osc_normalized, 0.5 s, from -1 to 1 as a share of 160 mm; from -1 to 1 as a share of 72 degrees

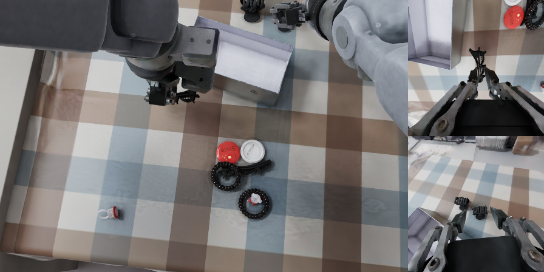R 682 -142 78, 57 24 -79, 39 -92 0, 59. L 490 50 59, 4 -6 -100, -100 4 -4, 18. Camera 247 -39 745, 25 4 -97, 11 -99 -1

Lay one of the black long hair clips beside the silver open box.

[-0.636, 0.172, 0.104, -0.024, 0.090, -0.249, -0.34, 0.279, 0.142, -0.011, 0.068, -0.091, -0.548, 0.93]
